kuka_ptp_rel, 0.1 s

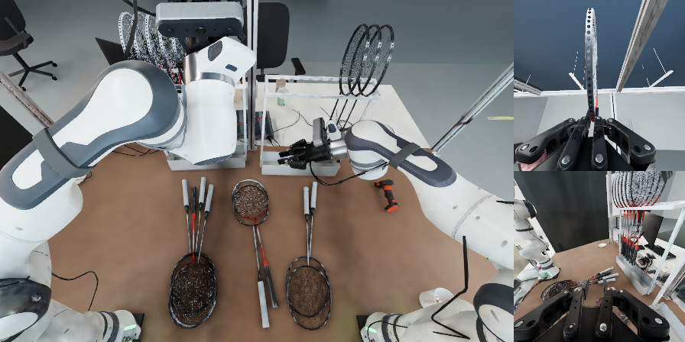R joints 26 -3 0 -115 71 129 -90, 521 -98 478, 11 88 -46, 98 -17 -10, 35. L joints -21 9 -36 -67 127 124 -94, 538 100 999, 82 6 56, 7 -100 0, 10. Camera 6 8 1116, 58 -2 -81, 1 -100 3

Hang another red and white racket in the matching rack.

R: PTP_REL {A1 0.04, A2 -0.33, A3 0.13, A4 -0.74, A5 -0.84, A6 0.85, A7 1.39}
R: GRIP(20.2)
L: PTP_REL {A1 0.34, A2 -0.39, A3 0.39, A4 -1.28, A5 0.19, A6 -0.02, A7 -1.28}
L: GRIP(0.0)
